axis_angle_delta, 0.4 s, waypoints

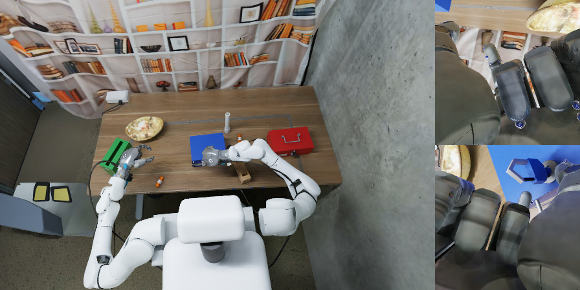R 445 -6 137, 73 8 -67, 9 -100 -3, 37, tips -57 -137 236, -55 -182 235, -27 -142 137, -6 -143 132, 16 -145 129. L 457 307 185, 32 -64 -69, 93 35 11, 34, tips -49 148 227, -48 191 228, -21 153 127, 0 156 123, 20 157 118. Camera -143 -14 1345, 47 -3 -88, -8 -100 -1

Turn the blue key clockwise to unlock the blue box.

right position: 1.3 0.7 -1.1; rotation: 0.25 0.94 0.22 0.3; gripper: 4.0; thumb: 0.0 0.0 0.0; index: 0.0 0.1 0.0
left position: 0.0 -0.1 0.0; rotation: 0.64 -0.30 -0.70 0.9; gripper: 3.6; thumb: 0.0 0.0 0.0; index: 0.0 0.0 0.0
